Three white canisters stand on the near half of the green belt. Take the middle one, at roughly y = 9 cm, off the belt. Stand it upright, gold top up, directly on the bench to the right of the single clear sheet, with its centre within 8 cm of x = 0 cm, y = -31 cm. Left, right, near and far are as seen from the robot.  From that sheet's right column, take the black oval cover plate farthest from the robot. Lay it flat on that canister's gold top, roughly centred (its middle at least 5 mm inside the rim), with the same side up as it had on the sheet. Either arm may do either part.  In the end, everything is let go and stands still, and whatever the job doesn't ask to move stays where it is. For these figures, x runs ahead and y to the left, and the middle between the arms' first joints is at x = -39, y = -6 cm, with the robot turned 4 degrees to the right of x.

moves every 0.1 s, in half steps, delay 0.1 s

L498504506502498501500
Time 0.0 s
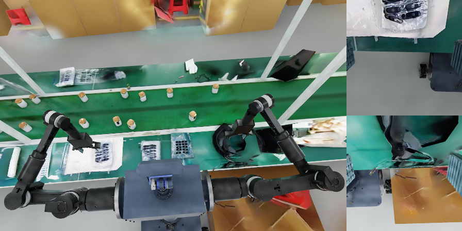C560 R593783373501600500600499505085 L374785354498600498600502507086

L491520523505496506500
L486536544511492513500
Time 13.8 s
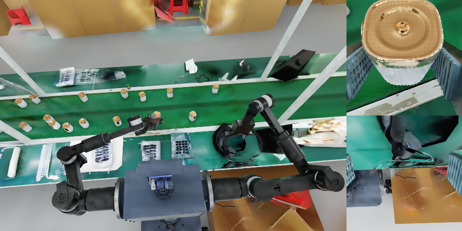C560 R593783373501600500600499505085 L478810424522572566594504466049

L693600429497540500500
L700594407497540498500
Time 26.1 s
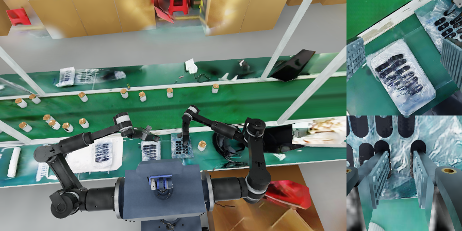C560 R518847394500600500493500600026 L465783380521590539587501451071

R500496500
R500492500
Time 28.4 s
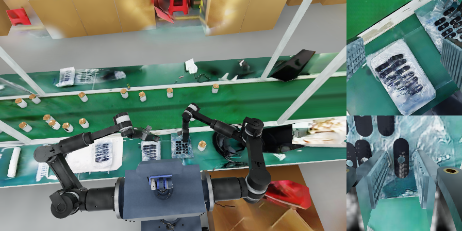C560 R518847398500600500495500600026 L465783380521590539587501451071

R500504500
R500500500
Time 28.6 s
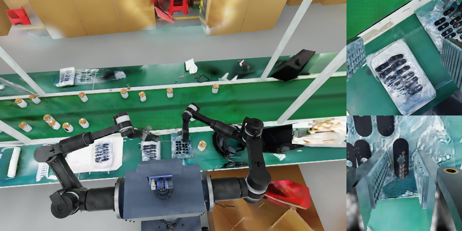C560 R518847398500600500495500600026 L465783380521590539587501451071

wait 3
R500502500500500500495
R500502500500500500495
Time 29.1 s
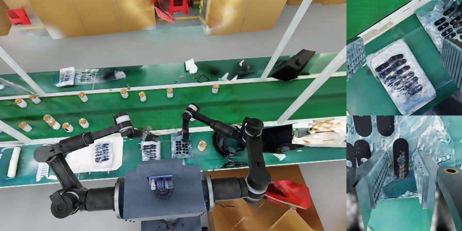C560 R518847398500600500495500600026 L465783380521590539587501451071

R500500500500500500495
R500500500500500500495
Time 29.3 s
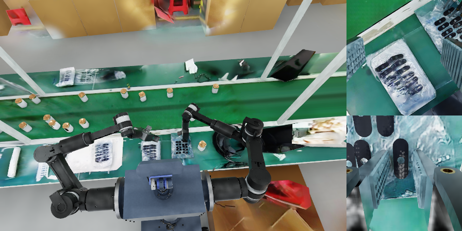C560 R518847398500600500495500600022 L465783380521590539587501451071

R500500500500500500495
R501500498500500500495
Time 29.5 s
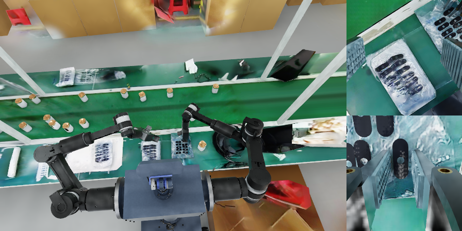C560 R518847398500600500495500600019 L465783380521590539587501451071

R501502498500500500495
R500502500500500500495
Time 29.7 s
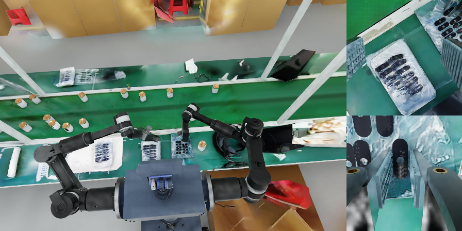C560 R518847398500600500495500600017 L465783380521590539587501451071

R500500500500500500495
hold
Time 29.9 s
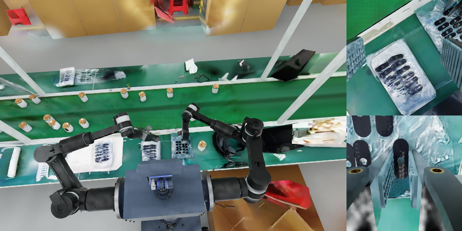C560 R518847398500600500495500600014 L465783380521590539587501451071

hold
hold
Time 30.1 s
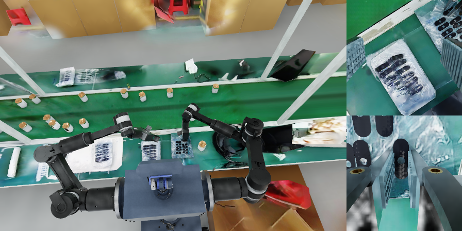C560 R518847398500600500495500600014 L465783380521590539587501451071

hold
R500502500500500500495
R500502500500500500495
R500500500500500500495
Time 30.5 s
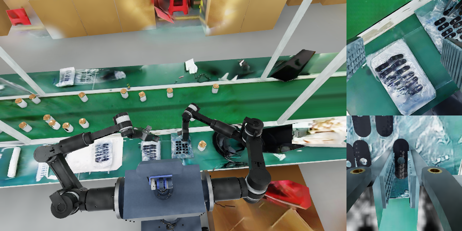C560 R518847398500600500495500600013 L465783380521590539587501451071

R501500498500500500509
hold
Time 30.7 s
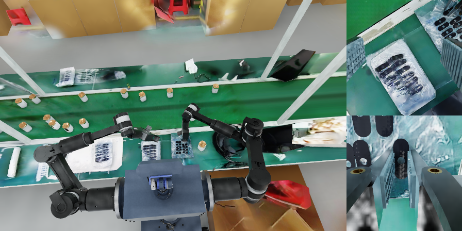C560 R518847398500600500495500600013 L465783380521590539587501451071

R502488501
R502474501
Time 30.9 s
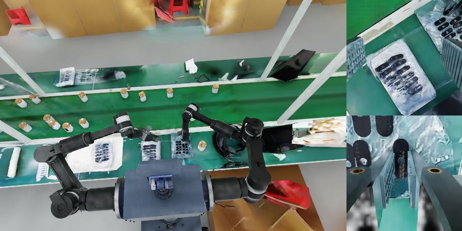C560 R518847398500600500495500600013 L465783380521590539587501451071

R507444497
R515422493
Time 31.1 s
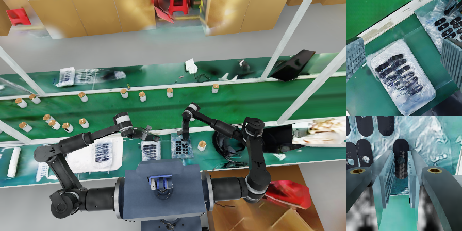C560 R518844398500600500494500600013 L465783380521590539587501451071

R535414486
R551416477
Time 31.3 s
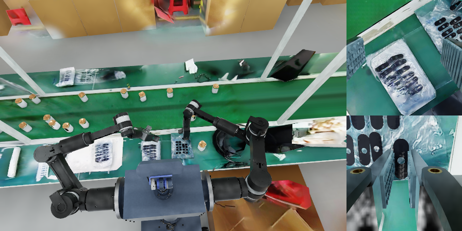C560 R520835396500600500494500600013 L465783380521590539587501451071

R566430473
R575440468
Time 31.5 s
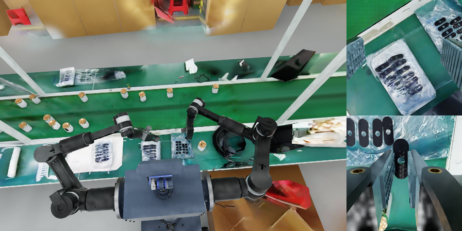C560 R525827393500600500494500600013 L465783380521590539587501451071

R578446463
R578446463
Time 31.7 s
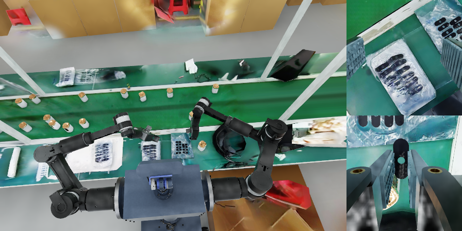C560 R535819388500600500494500600013 L465783380521590539587501451071

R579446465
R577446464
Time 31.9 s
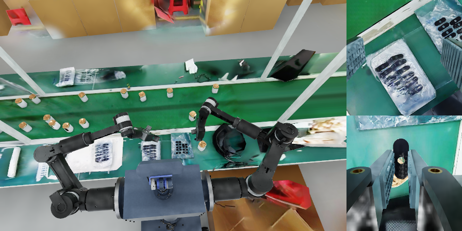C560 R543814385500600500495500600013 L465783380521590539587501451071

R547468479
R513492495
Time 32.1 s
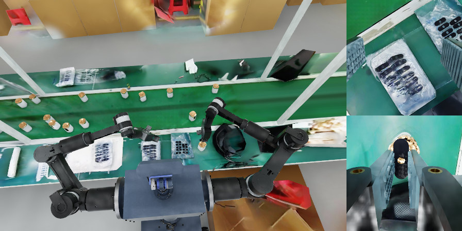C560 R548810382500600500495500600013 L465783380521590539587501451071

hold
hold
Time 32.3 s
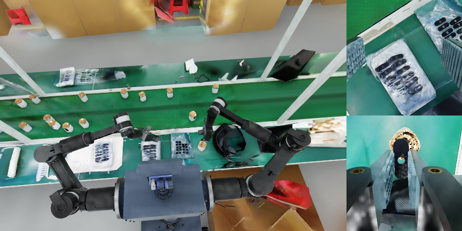C560 R549809382500600500495500600013 L465783380521590539587501451071

hold
R498540506
R496618512
R498636506
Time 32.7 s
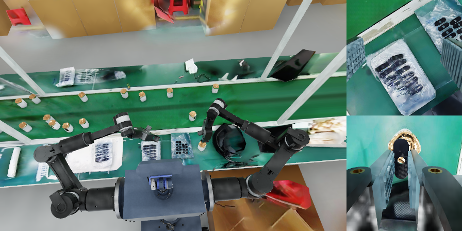C560 R549820384500600501495499600013 L465783380521590539587501451071

R501572496
R500516497
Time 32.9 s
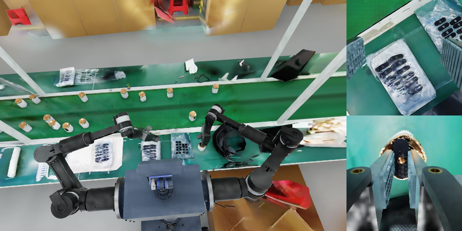C560 R549829383500600500495500600013 L465783380521590539587501451071

hold
hold
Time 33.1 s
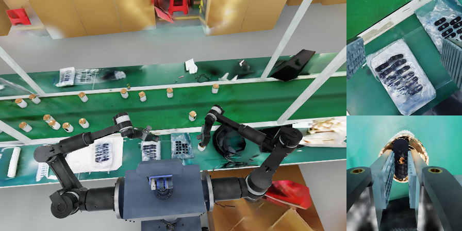C560 R549830383500600500495500600013 L465783380521590539587501451071

hold
R500502500
R500504503
hold
R500502503
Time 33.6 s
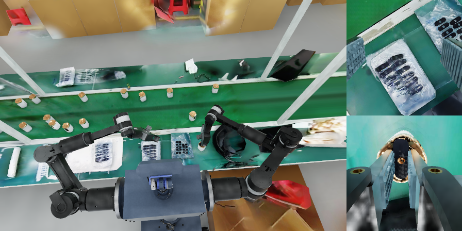C560 R549830383500600500495500600013 L465783380521590539587501451071

R500504503
hold
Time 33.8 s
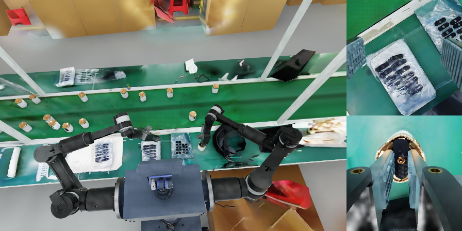C560 R549830384500600500495500600013 L465783380521590539587501451071

hold
R500502500
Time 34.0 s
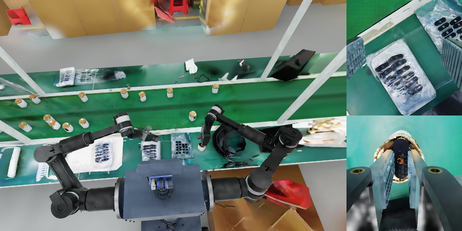C560 R549830384500600500495500600013 L465783380521590539587501451071

R500504500
R500504500
R500504500
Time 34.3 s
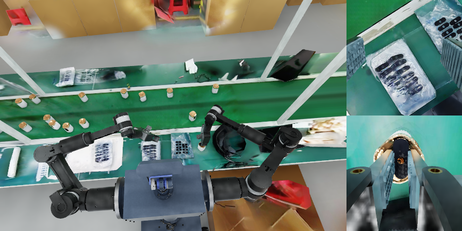C560 R549830384500600500495500600013 L465783380521590539587501451071

R500500500
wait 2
R500498500
R501496498
hold
R500498500500500500514
R500500500500500500513
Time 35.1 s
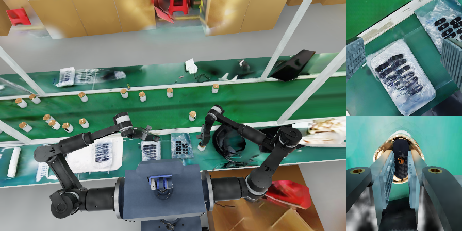C560 R549830384500600500495500600015 L465783380521590539587501451071

R500500500500500500510
hold
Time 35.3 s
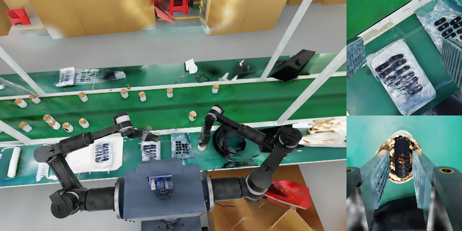C560 R549830384500600500495500600024 L465783380521590539587501451071

hold
hold
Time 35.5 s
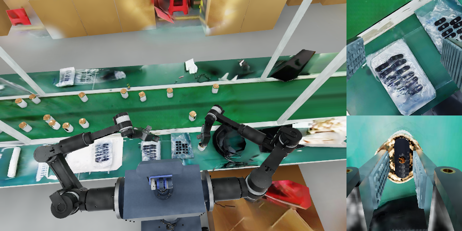C560 R549830384500600500495500600024 L465783380521590539587501451071

hold
R500486500
R500472500
R500446500500500500523
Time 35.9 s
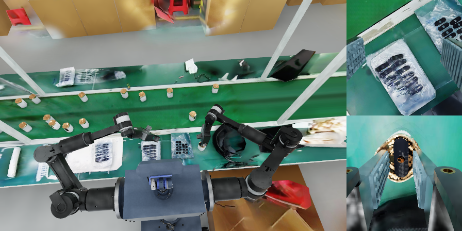C560 R549829384500600500495500600024 L465783380521590539587501451071

R500422500500500500523
R500410503500500500517
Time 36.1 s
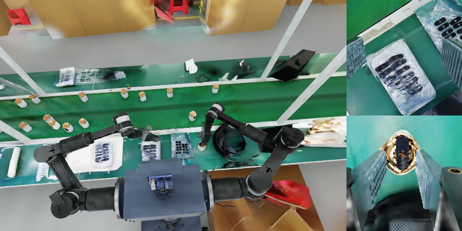C560 R549820384500600500495500600043 L465783380521590539587501451071

R500408503
R499446502
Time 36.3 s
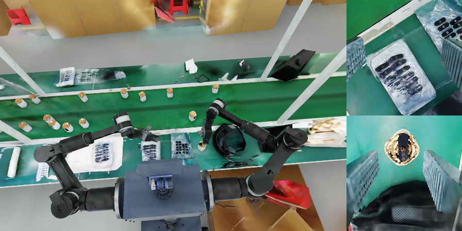C560 R549810383500600499495501600045 L465783380521590539587501451071

R499486502
hold
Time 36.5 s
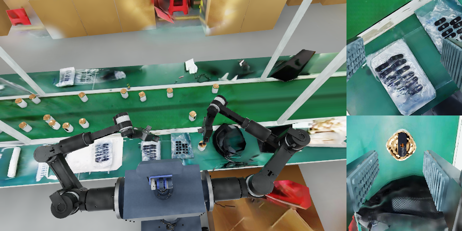C560 R549807384500600500495500600045 L465783380521590539587501451071

hold
hold
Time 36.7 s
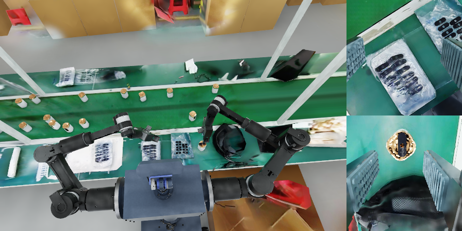C560 R549807384500600500495500600045 L465783380521590539587501451071

hold
hold
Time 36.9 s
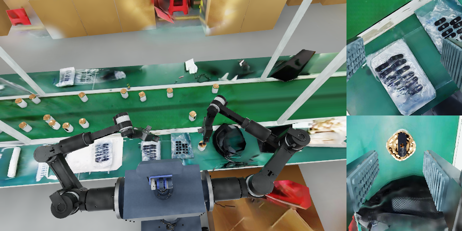C560 R549807384500600500495500600045 L465783380521590539587501451071

hold
hold
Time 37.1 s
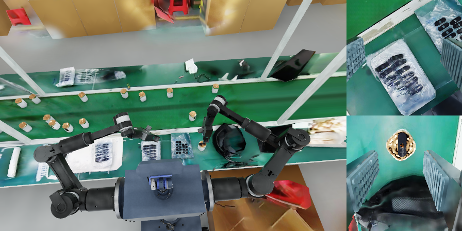C560 R549807384500600500495500600045 L465783380521590539587501451071

hold
hold
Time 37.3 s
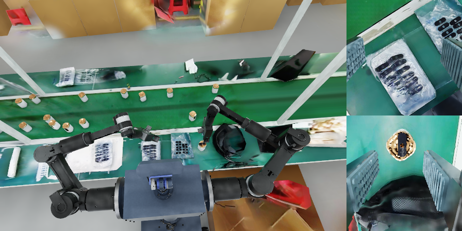C560 R549807384500600500495500600045 L465783380521590539587501451071

hold
hold
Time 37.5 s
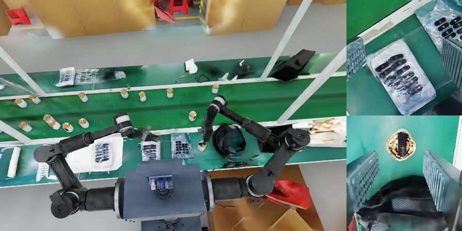C560 R549807384500600500495500600045 L465783380521590539587501451071

hold
hold
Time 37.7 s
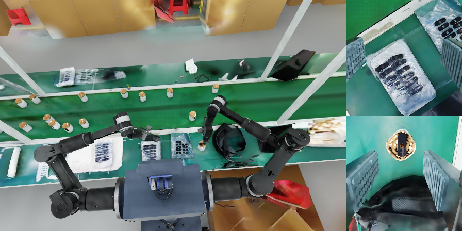C560 R549807384500600500495500600045 L465783380521590539587501451071

done
